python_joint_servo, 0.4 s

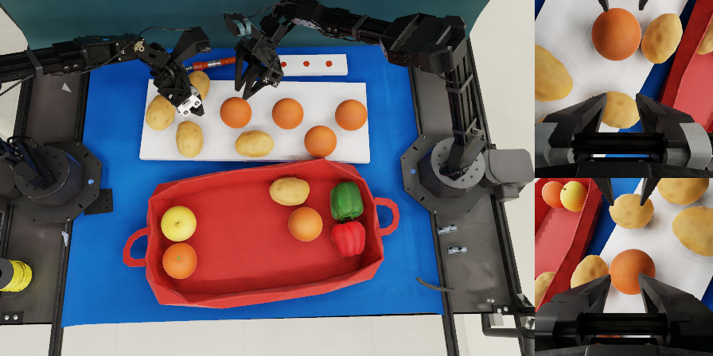R joints -39 33 -8 57 72 -79, 185 20 119, -58 55 -60, 81 43 -39, 34. L joints 34 -2 30 -31 49 21, 140 119 128, -17 -45 -88, -82 -43 37, 35. Camera -300 -30 977, 30 -1 -95, -2 -100 0
right.servo_j([-0.687, 0.568, -0.136, 1.002, 1.261, -1.383])
right.gripper.move(0.034)
left.servo_j([0.600, -0.043, 0.528, -0.545, 0.863, 0.373])
left.gripper.move(0.035)

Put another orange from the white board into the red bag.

right.servo_j([-0.688, 0.549, -0.118, 0.938, 1.270, -1.391])
left.servo_j([0.549, -0.034, 0.551, -0.556, 0.739, 0.339])
left.gripper.move(0.034)
